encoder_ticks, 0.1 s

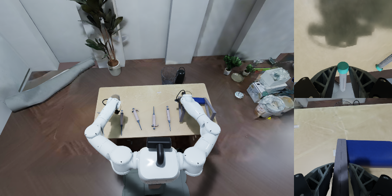R joints -24 -50 14 -64 102 41 -32, 629 -253 99, 54 1 -84, -1 -100 -2, 25. L joints 24 -37 -10 -70 34 11 -80, 487 445 84, 8 41 -91, -98 19 0, 20. Camera -183 43 1381, 55 2 -83, 2 -100 -1
1773,1474,2212,1317,3207,2515,1679,25,2320,1622,1931,1252,2431,2178,1141,20

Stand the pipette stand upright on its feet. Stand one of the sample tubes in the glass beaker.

1775,1474,2212,1317,3206,2514,1678,0,2317,1625,1929,1250,2429,2177,1140,0
